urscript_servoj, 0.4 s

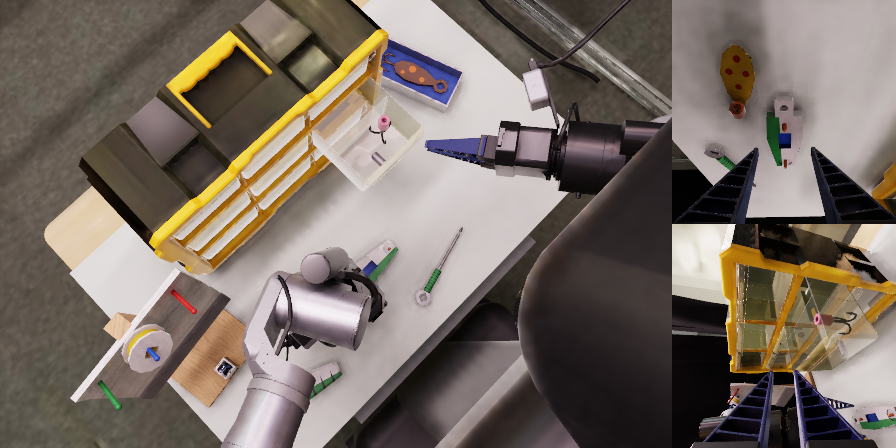R joints 18 -61 43 -108 -45 -32 -25, 269 -193 248, 84 48 -25, -12 -29 -95, 24. L joints -31 21 -65 -81 39 54 -60, 224 -23 44, 0 -30 -95, 100 0 0, 55. Camera 178 82 1016, 14 -14 -98, -71 -71 0
servoj([0.3057, -1.0725, 0.7520, -1.8777, -0.7829, -0.5670, -0.4385]) # right
rq_move(197) # right
servoj([-0.5349, 0.3724, -1.1266, -1.4154, 0.6814, 0.9426, -1.0413]) # left
rq_move(120) # left

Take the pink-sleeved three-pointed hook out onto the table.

servoj([-0.1066, -1.4674, 0.9404, -2.0660, -0.8109, -0.1870, -0.0204]) # right
rq_move(195) # right
rq_move(119) # left
